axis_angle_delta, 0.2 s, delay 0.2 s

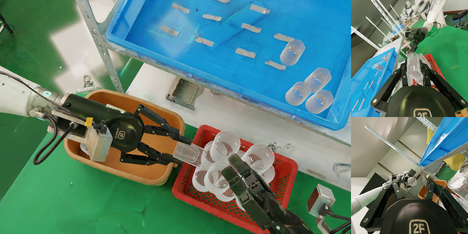R 408 -57 333, 47 85 23, 60 -12 -79, 69. L 403 39 321, 8 -97 -22, -80 7 -60, 40. Camera 248 -7 886, 36 13 -92, 35 -94 0

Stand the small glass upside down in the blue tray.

right position: -1.1 0.3 -0.4; rotation: 0.96 -0.05 0.26 2.8; gripper: 7.0
left position: -0.6 -1.3 0.6; rotation: -1.00 0.07 -0.02 2.9; gripper: 0.0
